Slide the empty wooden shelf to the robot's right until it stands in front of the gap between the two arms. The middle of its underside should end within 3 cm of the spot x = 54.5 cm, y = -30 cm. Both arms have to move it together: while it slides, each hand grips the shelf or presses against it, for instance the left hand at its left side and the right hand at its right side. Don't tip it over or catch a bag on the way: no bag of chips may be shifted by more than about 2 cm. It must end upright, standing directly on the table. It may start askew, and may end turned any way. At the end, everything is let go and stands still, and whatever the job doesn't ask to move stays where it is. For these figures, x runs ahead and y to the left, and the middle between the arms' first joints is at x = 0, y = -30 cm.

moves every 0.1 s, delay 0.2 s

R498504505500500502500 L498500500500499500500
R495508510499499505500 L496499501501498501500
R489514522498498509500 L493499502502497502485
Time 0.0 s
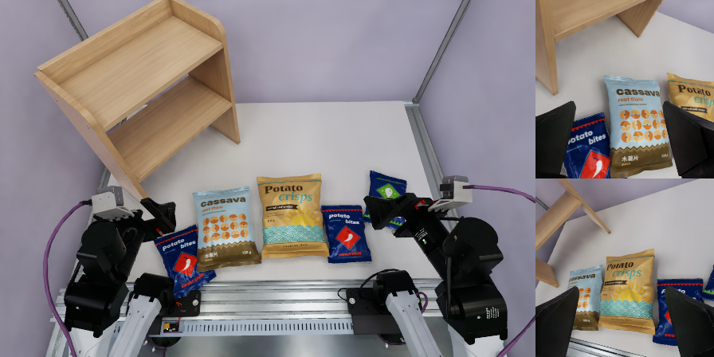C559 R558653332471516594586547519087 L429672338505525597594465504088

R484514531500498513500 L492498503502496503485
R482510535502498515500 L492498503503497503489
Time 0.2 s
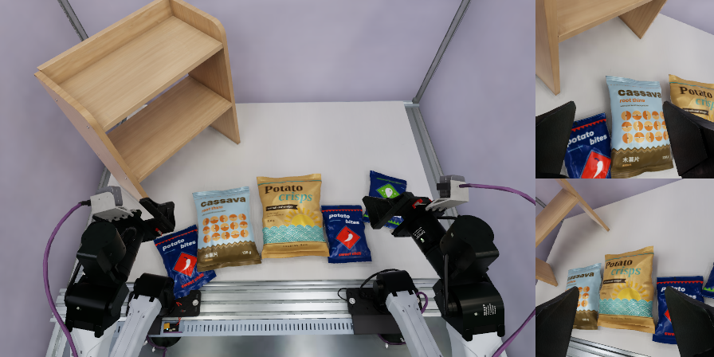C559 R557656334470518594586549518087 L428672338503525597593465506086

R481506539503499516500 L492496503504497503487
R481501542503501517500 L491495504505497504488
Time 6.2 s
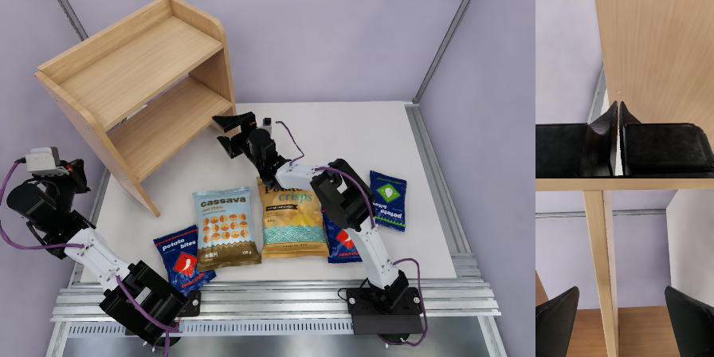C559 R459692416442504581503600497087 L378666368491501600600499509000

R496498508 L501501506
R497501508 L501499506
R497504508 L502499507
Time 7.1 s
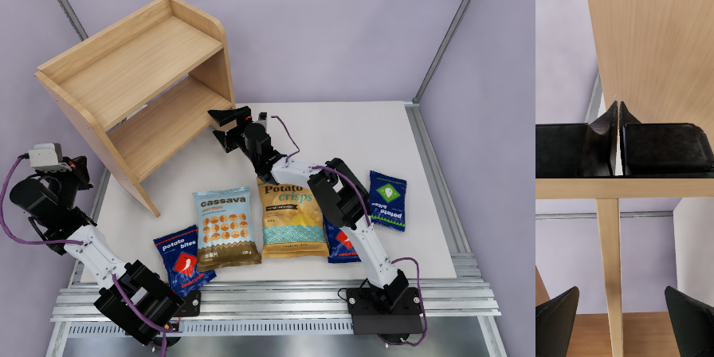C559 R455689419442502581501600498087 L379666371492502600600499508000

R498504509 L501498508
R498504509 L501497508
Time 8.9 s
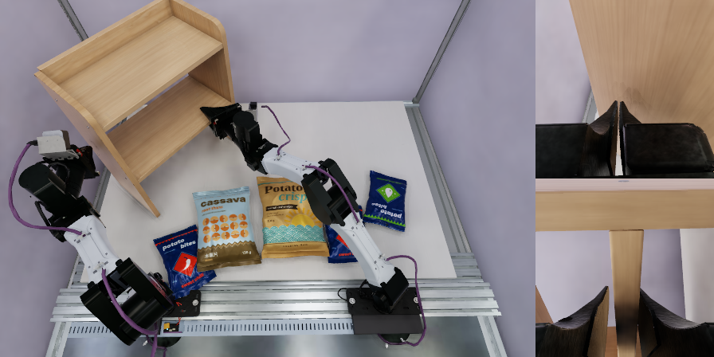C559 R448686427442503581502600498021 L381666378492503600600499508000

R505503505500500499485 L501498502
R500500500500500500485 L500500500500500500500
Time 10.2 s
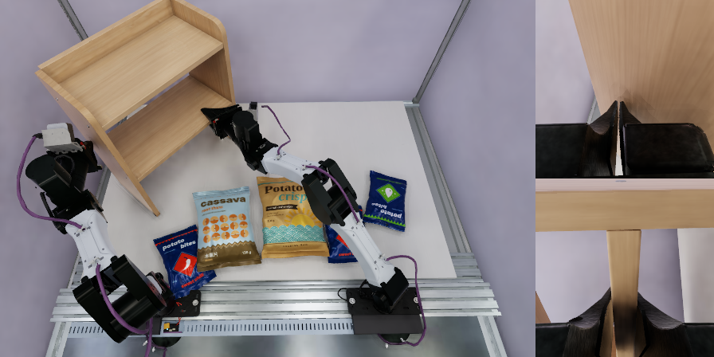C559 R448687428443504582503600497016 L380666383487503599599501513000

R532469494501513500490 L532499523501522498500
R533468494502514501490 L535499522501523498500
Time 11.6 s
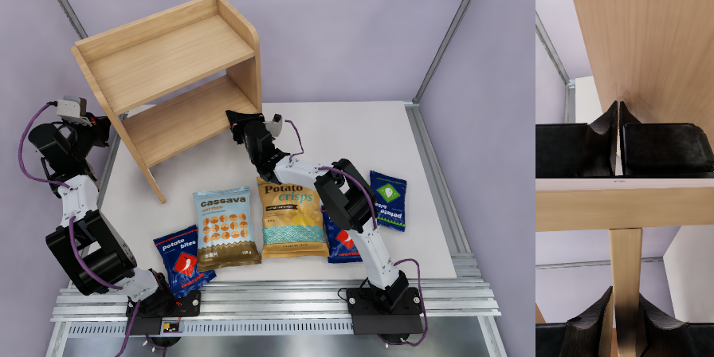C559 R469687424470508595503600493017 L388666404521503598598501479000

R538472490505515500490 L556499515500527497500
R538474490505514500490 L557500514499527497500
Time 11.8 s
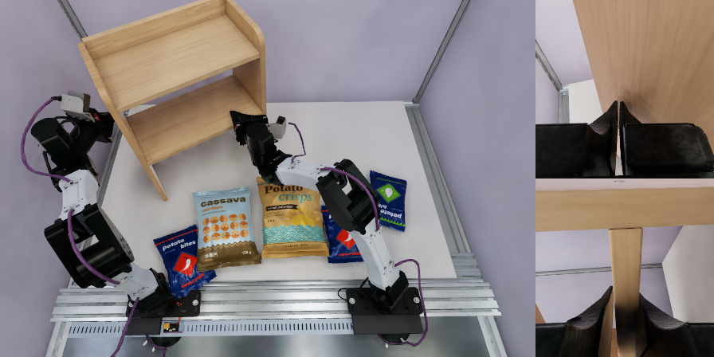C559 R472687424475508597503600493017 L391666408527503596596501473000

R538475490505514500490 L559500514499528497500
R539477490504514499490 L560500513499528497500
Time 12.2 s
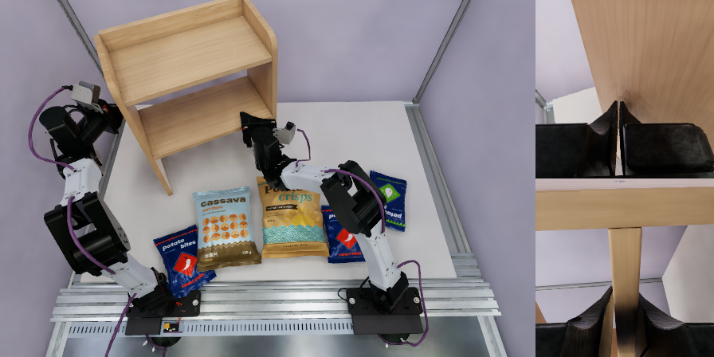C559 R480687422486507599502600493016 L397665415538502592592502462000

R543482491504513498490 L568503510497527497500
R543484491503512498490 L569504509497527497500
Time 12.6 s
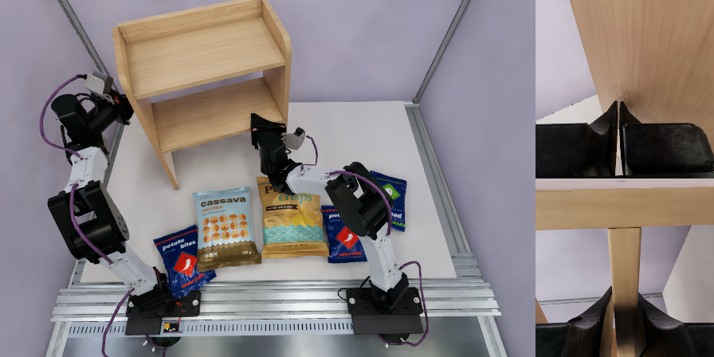C559 R489686420496505600501600495016 L406665422549501587587504451000

R543489492502509498490 L573506502495525497500
R543490492502509498490 L573506501494524496500
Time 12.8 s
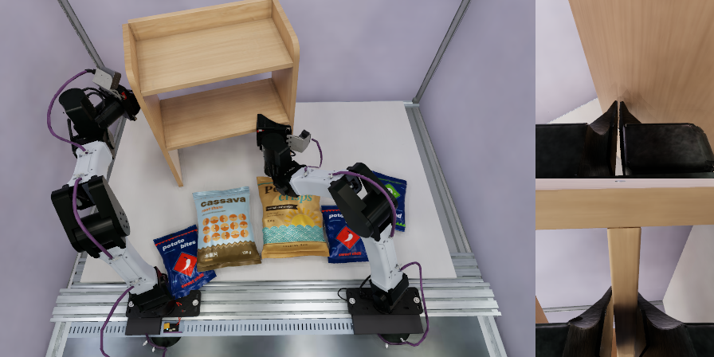C559 R494686420501505600500600495016 L411664425554500584584504446000

R543492492502508498490 L573507499494523496500
R543494493502508497490 L574507498494523496500
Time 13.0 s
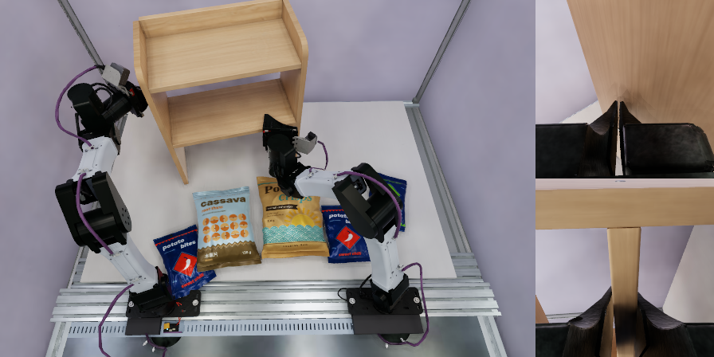C559 R499686419505505600500600495016 L417664428558500581581505442000

R544495493501507498490 L574508496493521497500
R543495493501506498490 L573508494493520497500
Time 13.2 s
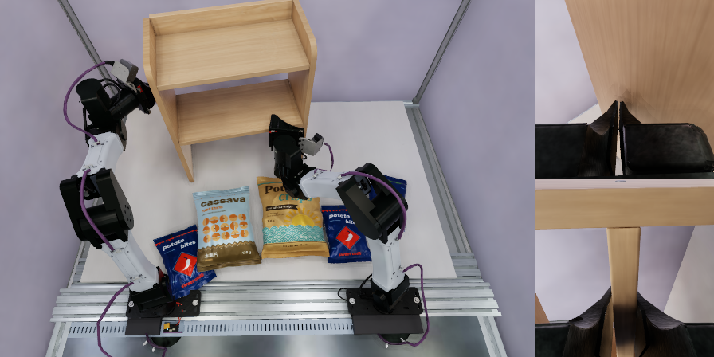C559 R505686419508504600500600496015 L422664430562500579578505438000

R533496494500504498490 L563508491493518497500
R530496494500503498490 L559509489493517497500
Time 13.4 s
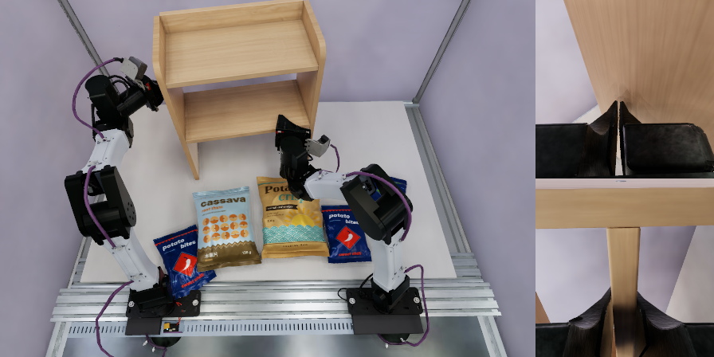C559 R510686419511503599500600497015 L428664432565500576576505435000

R527495495500502498490 L555509488493516497500
R526495494 L554510488493515497500
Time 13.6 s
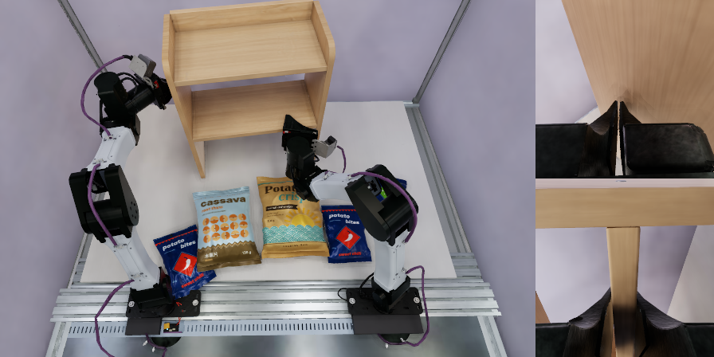C559 R515686419514503599500600497015 L433664433567500574574505433000

R524495494 L553509487493515497500
R522495495 L550510487493514497500
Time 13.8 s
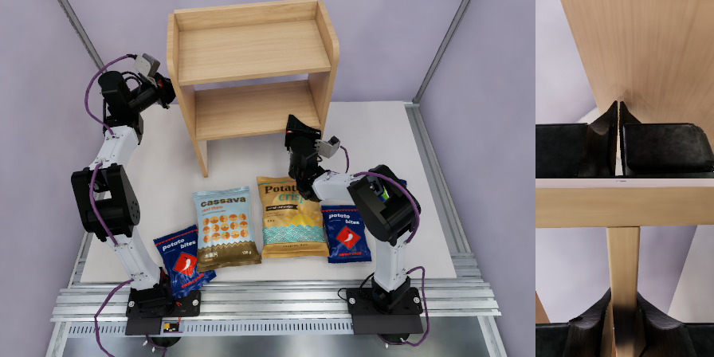C559 R517686419515503599500600497015 L436664433568500573573505432000

R518495495 L547510487493513497500
R517495495 L545510486493513497500
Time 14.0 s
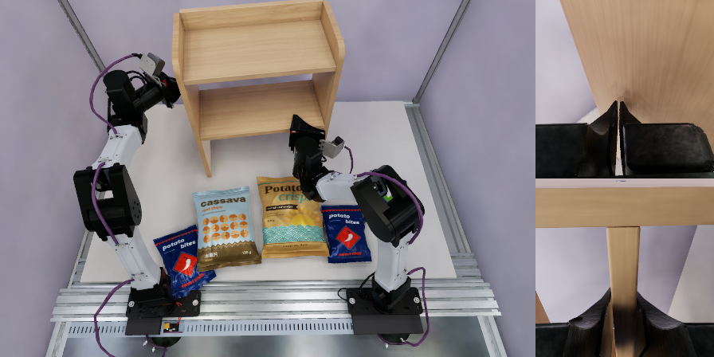C559 R520686419515503599500600497015 L439664434569500573573505432000

R517495495 L545510486493513497500
R517495494 L545510486493513497500
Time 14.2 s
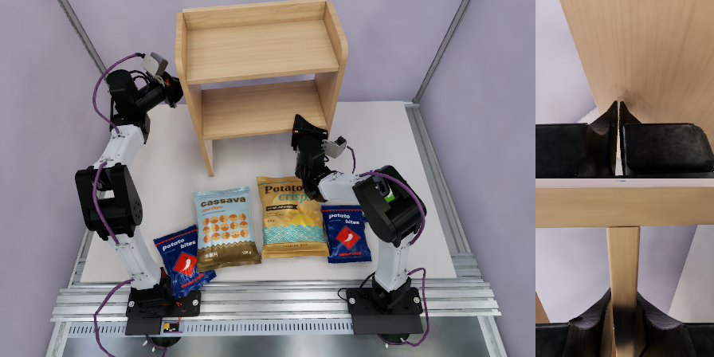C559 R522686419515503599500600497015 L441664434569500573573505431000

R516495494 L544510486493513497500
R514495494 L543510486493513497500
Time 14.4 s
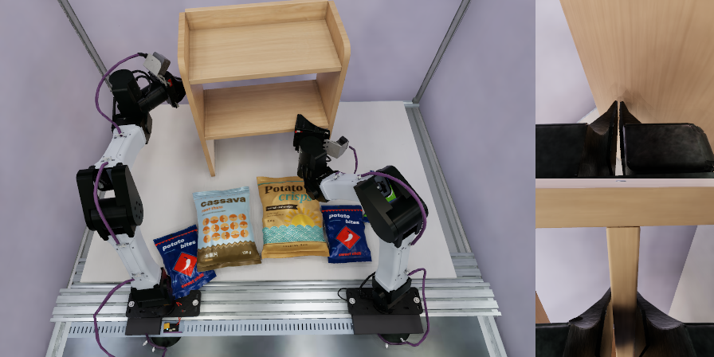C559 R523686419515503599500600497015 L442664434569500573573505431000

R511495494 L540510486494513498500
R509495494 L537510485494513498500
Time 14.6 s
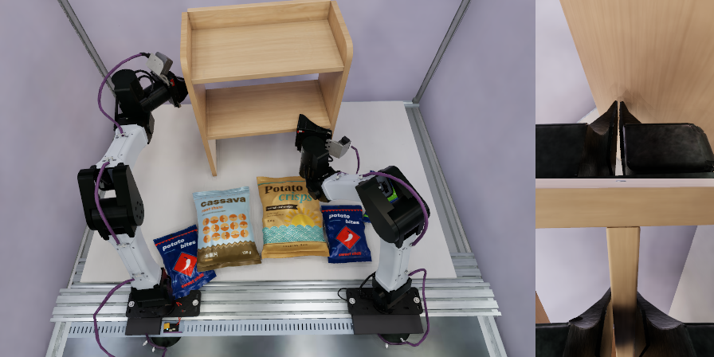C559 R525686419516503599500600497015 L444664434569500573572505431000

R508495494 L536510485494513498500
R508495494 L536510485494513498500
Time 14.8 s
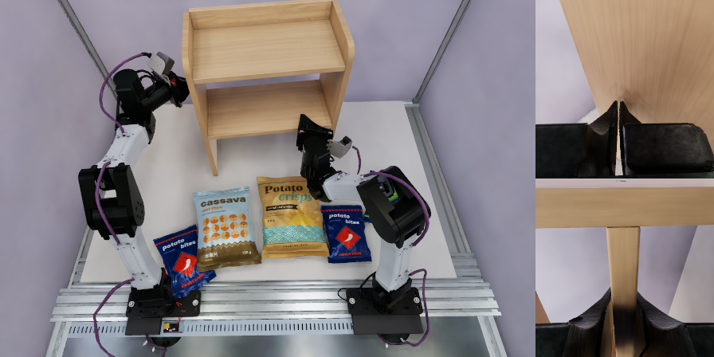C559 R525686419516503599500600497015 L444664434569500573572505431000

R507495495 L535510485494513498500
R504495496 L532510486494512498500
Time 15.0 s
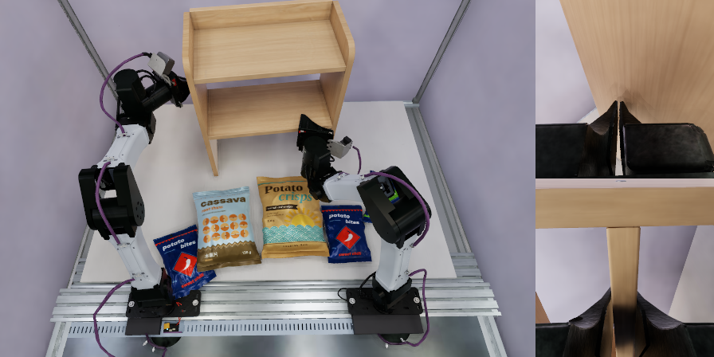C559 R526686419516503599500600497015 L445664434569500572572505431000

R501495497 L529510486494512498500
R501495498 L528510487494512498500
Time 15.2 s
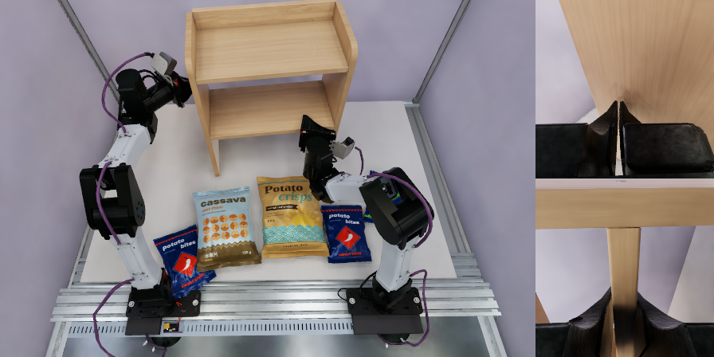C559 R527686418516504599500600496015 L446664434570500571571505430000

R500495498 L527510487494511498500
R498495499 L524509488494510498500
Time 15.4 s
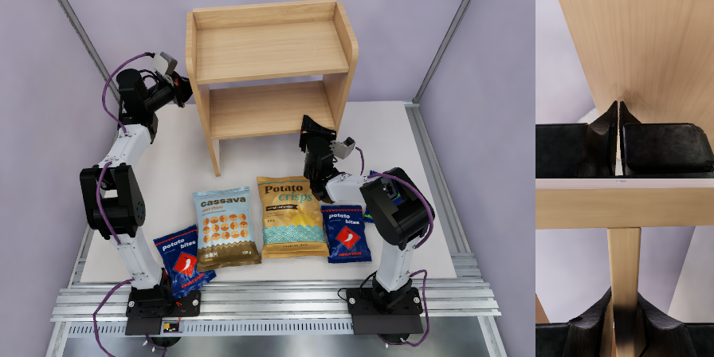C559 R528686418516504599500600496016 L447664434570500571571504430000

R497495500 L523509488494510498500
R499495501 L522509488494510498500
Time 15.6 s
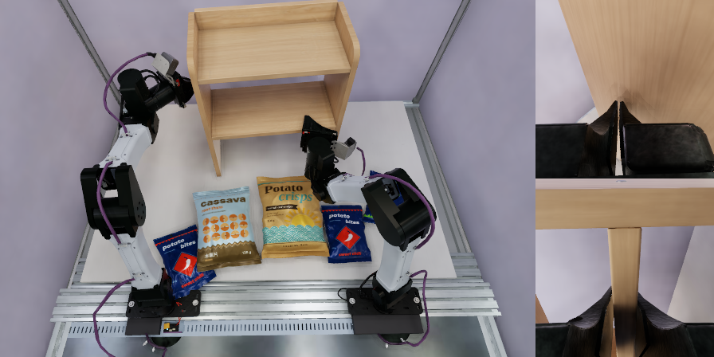C559 R528686418516504599500600496016 L448664434571500571571504429000

R499495501 L522509488494510498500
R499495501 L522509488494510498500
R499496501 L522509488494510498500
R499496501 L522509488494510498500
R500498501501501499540 L512505493494510498500
R501500501501501499540 L503501498494510498500
R503498496501500500540 L499501494494509498500
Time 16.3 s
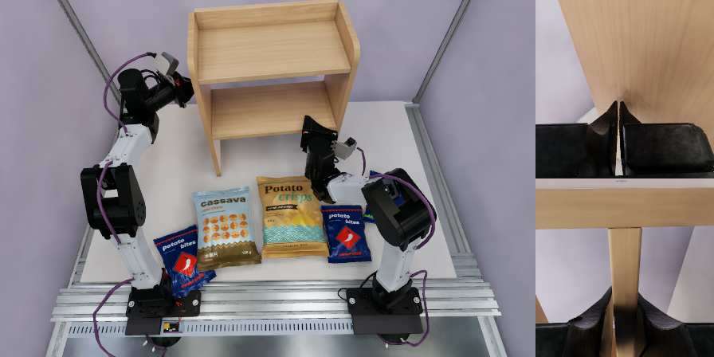C559 R528686418517504599501600496017 L448664434571500571570504429000

R504501492501500504535 L494502489496506498500
R508501480500500505531 L483502479497502498500
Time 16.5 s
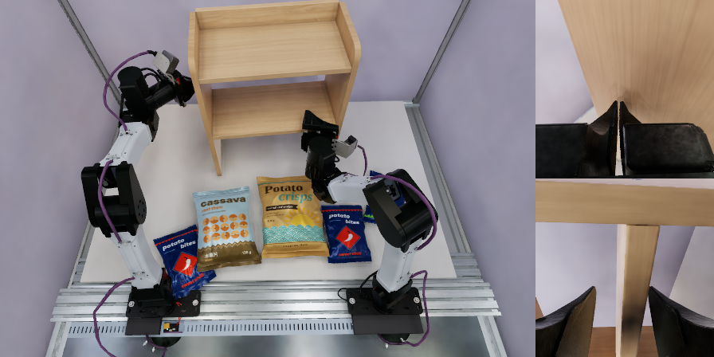C559 R529685417517503599506600496054 L448664434573501568568503427000

R513504468499500506519 L472502472497499498500
R512509471497500506500 L471500473497498499500
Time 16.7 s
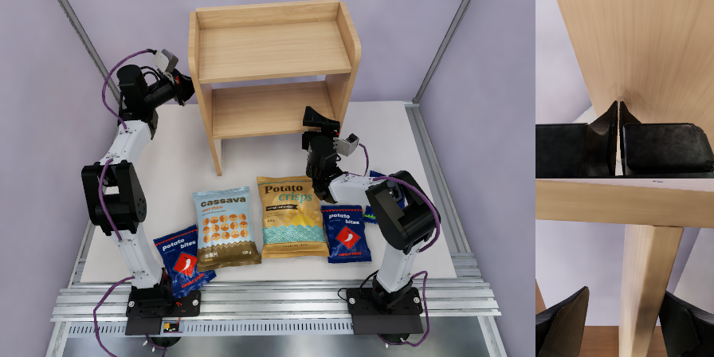C559 R529682416517500599507600498076 L448664434575501566566502425000

R509509470497500506500 L462490474500494500500
R508512473496500505500 L458485478503491500500
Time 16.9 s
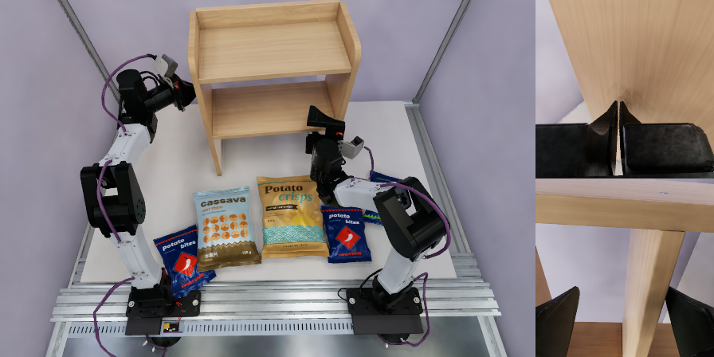C559 R532679411516499599506600500087 L448667430577503564564498423000

R509512472497501505500 L456491477502490500500
R509511475497501506500 L459494481501491500500
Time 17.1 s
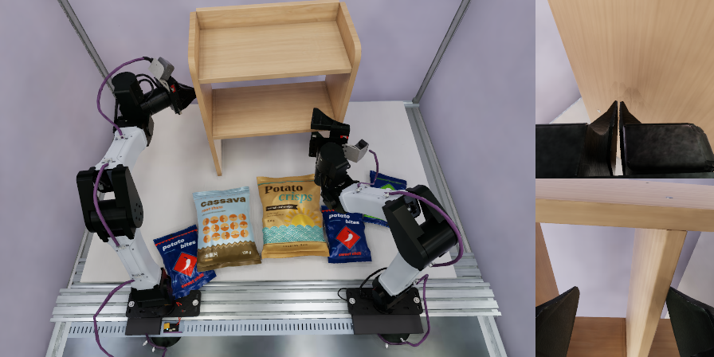C559 R533677407516499599507600500087 L446666427577503564564498423000

R506516484496501505500 L467494487501492500500
R504525488494501504500 L471495489501493500500
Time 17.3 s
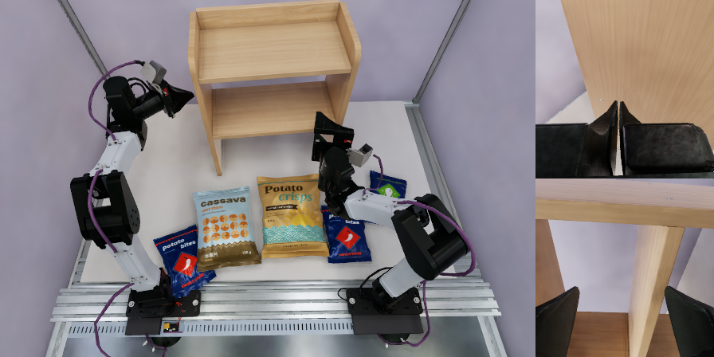C559 R535675402515497599506600502087 L442665424575502566566498425000

R502530491492501503500 L472496489501493500500
R502531490492501503500 L472496489501493500500
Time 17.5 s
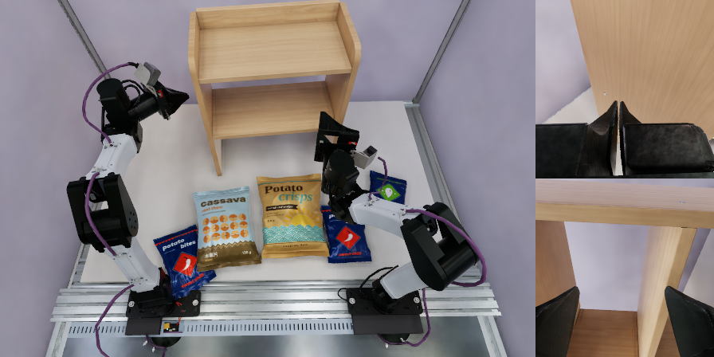C559 R536671399516495599504600504087 L439665422574502567567498426000

R502528490492500503500 L473494489502492500500
R503527491493500503500 L472494490502492500500
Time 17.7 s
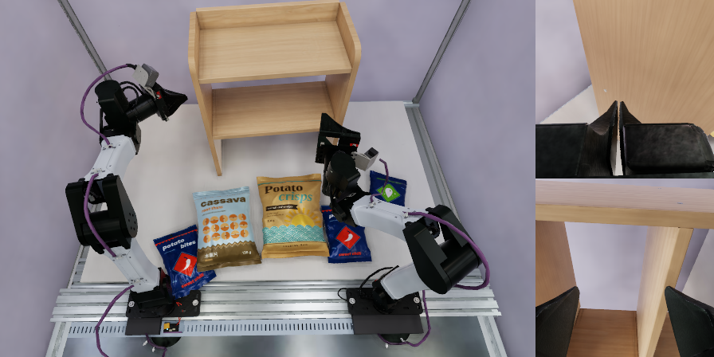C559 R537672398516496599504600504087 L438666421574502567567498426000

R502528492493500503500 L473494490502492500500
R500530495492500503500 L475494492501493500500
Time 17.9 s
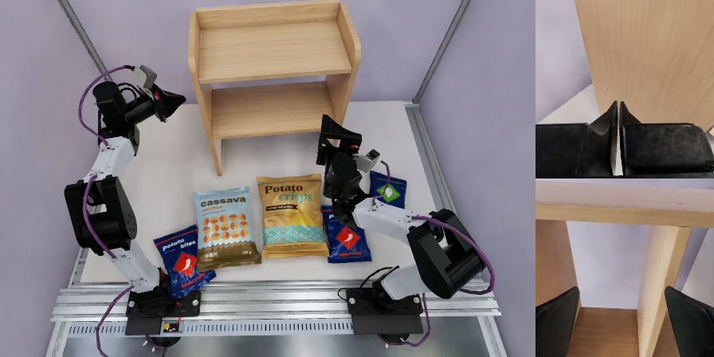C559 R537671396516496599504600504087 L437666420574502568568498426000

R499531496492500503500 L476495492501493500500
R499530496492501503500 L477496493501493500500
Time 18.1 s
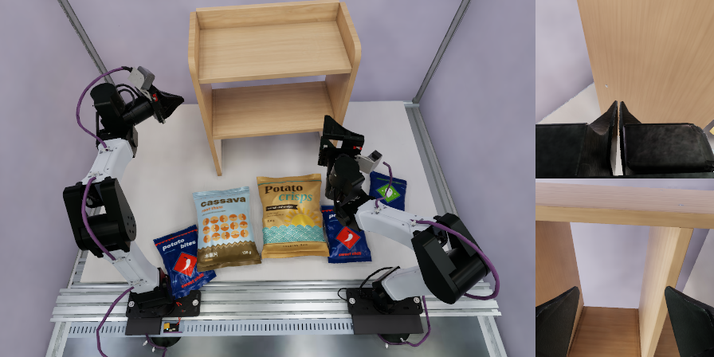C559 R538670395516495599504600504087 L436665419573502568568498427000

R499531497492501503500 L478496493501493500500
R499531499492501503500 L478496494501493500500
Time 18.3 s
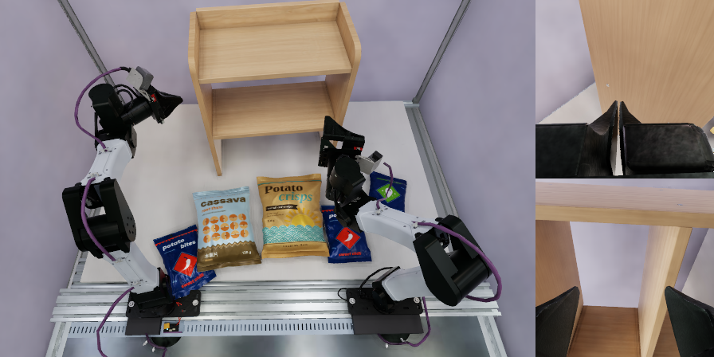C559 R538670394516496599504600504087 L435665419573502568568498427000

R499531500493500503500 L479496495501494500500
R499531501493500503500 L480496495501494500500
